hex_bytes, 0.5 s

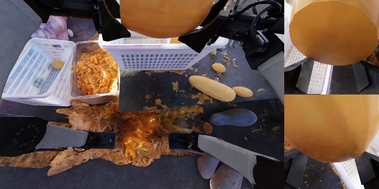R 153 219 307, -88 7 47, 47 -2 88, 87. L -53 209 316, 97 20 17, 16 4 -99, 77. Camera 564, 0 95 32, 100 0 0

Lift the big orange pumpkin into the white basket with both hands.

79AA349968777DD7EA0287B055F87684881F80C24D
